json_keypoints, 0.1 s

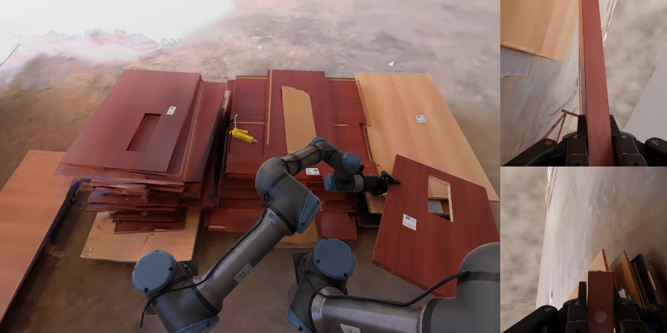R -184 -731 334, 54 -79 -28, -30 14 -94, 20. L 369 -682 175, -1 -99 -14, 29 -14 95, 20. Camera -198 -14 1201, 57 -2 -82, -6 -100 -2
{"right": {"points": [-248.1, -635.3, 368.4, -177.7, -733.3, 353.0, -189.5, -727.8, 315.5]}, "left": {"points": [369.8, -563.6, 192.3, 375.0, -685.1, 194.2, 363.5, -679.6, 156.4]}}

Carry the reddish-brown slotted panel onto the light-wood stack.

{"right": {"points": [-254.8, -635.4, 353.9, -187.9, -732.6, 329.6, -193.7, -729.8, 310.7]}, "left": {"points": [363.6, -569.3, 174.9, 364.8, -689.5, 167.7, 358.9, -686.7, 148.7]}}
